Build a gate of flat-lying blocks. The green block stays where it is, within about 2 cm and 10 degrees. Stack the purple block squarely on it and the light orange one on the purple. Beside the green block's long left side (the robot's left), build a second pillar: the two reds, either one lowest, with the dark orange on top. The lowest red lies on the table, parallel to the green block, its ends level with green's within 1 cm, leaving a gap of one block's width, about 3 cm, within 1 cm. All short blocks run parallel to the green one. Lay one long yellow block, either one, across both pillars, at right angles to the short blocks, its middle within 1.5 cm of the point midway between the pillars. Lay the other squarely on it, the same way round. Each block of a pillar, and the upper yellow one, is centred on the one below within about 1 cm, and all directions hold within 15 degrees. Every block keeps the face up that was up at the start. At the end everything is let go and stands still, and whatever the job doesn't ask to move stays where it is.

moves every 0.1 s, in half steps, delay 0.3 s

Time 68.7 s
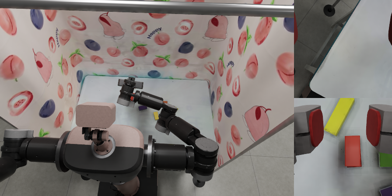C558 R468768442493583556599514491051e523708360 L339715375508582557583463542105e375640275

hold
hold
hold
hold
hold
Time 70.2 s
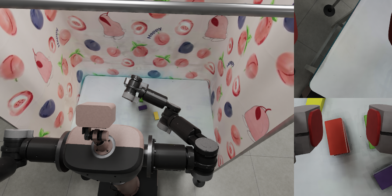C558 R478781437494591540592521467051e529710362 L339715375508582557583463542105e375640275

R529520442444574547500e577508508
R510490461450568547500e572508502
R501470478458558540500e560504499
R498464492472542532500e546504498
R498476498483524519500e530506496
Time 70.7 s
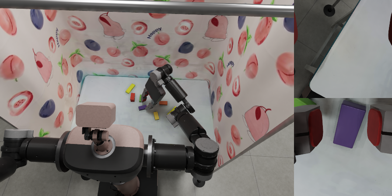C558 R492796419466594499539513409053e547712365 L339715375508582557583463542105e375640275

R498490500494508506500e510498499
R502498502
R500500502
hold
hold
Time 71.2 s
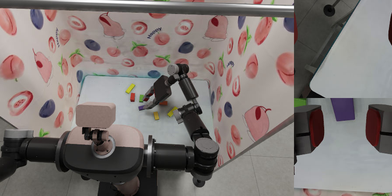C558 R491790417446584494511500401051e557712365 L339715375508582557583463542105e375640275

hold
hold
hold
hold
hold
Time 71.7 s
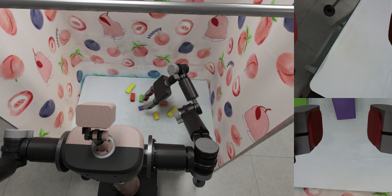C558 R491790417446584494511500401052e557712365 L339715375508582557583463542105e375640275

hold
hold
hold
hold
hold
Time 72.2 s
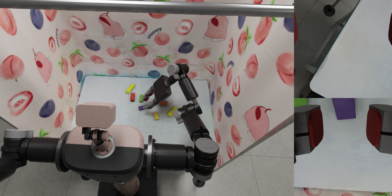C558 R491790417446584494511500401053e557712365 L339715375508582557583463542105e375640275

hold
hold
hold
hold
hold
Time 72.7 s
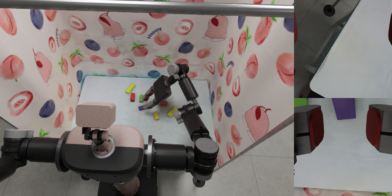C558 R491790417446584494511500401051e557712365 L339715375508582557583463542105e375640275

hold
hold
hold
hold
hold
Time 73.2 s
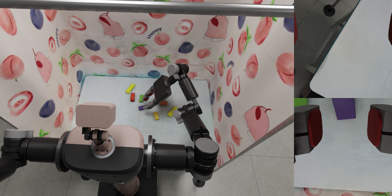C558 R491790417446584494511500401053e557712365 L339715375508582557583463542105e375640275

hold
hold
hold
hold
hold
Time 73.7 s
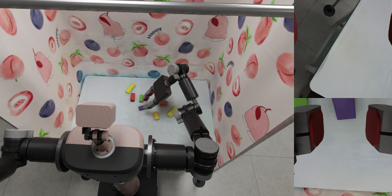C558 R491790417446584494511500401052e557712365 L339715375508582557583463542105e375640275

hold
hold
hold
hold
hold
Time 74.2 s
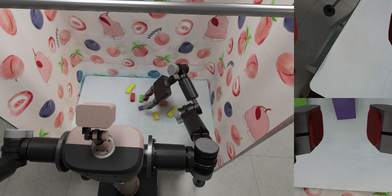C558 R491790417446584494511500401051e557712365 L339715375508582557583463542105e375640275

hold
hold
hold
hold
hold
